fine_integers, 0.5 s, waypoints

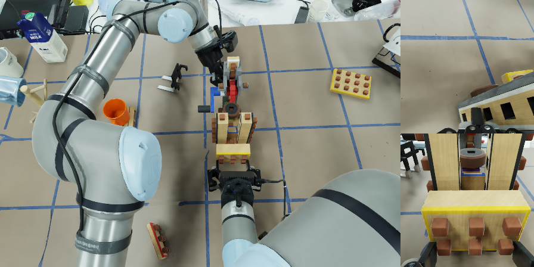R 417 -82 70, 87 -3 -50, -3 -100 0, 84. L 659 -85 82, -49 -42 -76, -87 27 41, 0. Camera 177 -20 802, 42 4 -91, -2 -100 -5
41674,-8175,7016,27051,-400,15641,8436,65901,-8514,8217,15645,-18680,40,0

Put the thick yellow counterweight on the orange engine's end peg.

38346,-7986,10986,27055,-402,15648,8415,65841,-8562,8218,15639,-18681,20,0
